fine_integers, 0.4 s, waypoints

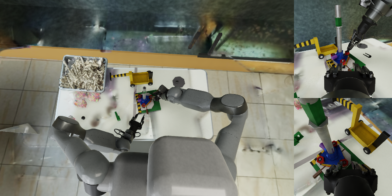R 519 12 101, 25 44 -86, 88 -48 1, 32. L 360 83 145, 84 -33 -43, -37 -93 0, 37. Camera 70 47 1388, 32 0 -95, 5 -100 1
51934,1246,10132,-24131,-14330,-6595,3191,35991,8310,14456,24506,-4651,15554,3720

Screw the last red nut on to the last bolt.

51136,1618,9599,-25923,-11592,-7038,3217,35990,8305,14461,24518,-4643,15543,3744
